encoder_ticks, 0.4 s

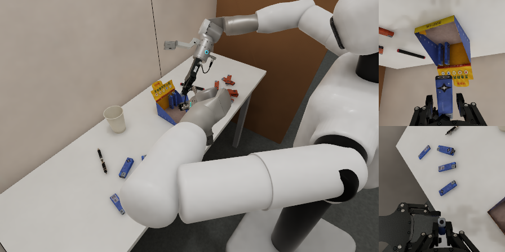R joints 103 22 -109 -61 108 50 40, 503 45 224, -11 76 -64, 67 -42 -61, 11. L joints -106 51 112 -122 64 -10 -40, 472 64 199, 66 -42 -62, 48 87 -9, 39. Camera 64 535 750, 44 -51 -74, -77 -64 -1
3223,2303,808,1359,3280,2620,2502,11,846,2633,3324,662,2781,1929,1594,39

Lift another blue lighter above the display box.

3249,2308,772,1357,3328,2611,2457,0,811,2726,3333,612,2755,1857,1603,40
